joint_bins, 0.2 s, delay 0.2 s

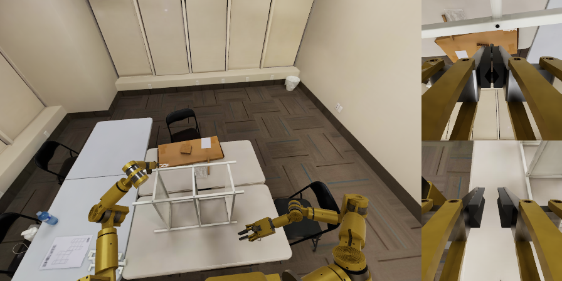R joints -43 31 16 -112 86 39 -36, 293 -143 271, 1 71 -70, 100 0 1, 17. L joints -4 59 -28 -80 -55 98 133, 688 364 563, 62 -5 -78, 9 100 0, 2. Camera -43 52 1480, 70 -5 -71, -9 -100 -2

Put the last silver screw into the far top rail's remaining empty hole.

128 127 127 126 127 127 128 51 131 125 127 123 129 127 126 0
